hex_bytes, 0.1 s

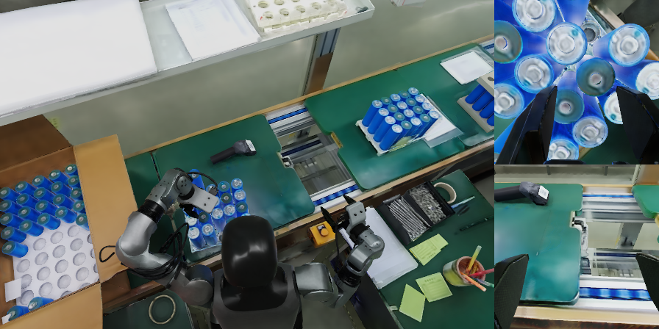R 271 903 345, -43 28 86, 90 3 44, 82. L -147 876 317, 28 95 -14, -47 1 -88, 47. Camera 1059, -1 88 48, 100 1 0

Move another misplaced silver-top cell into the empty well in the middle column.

8008008008008008000008398408097FB7F97FF6D0
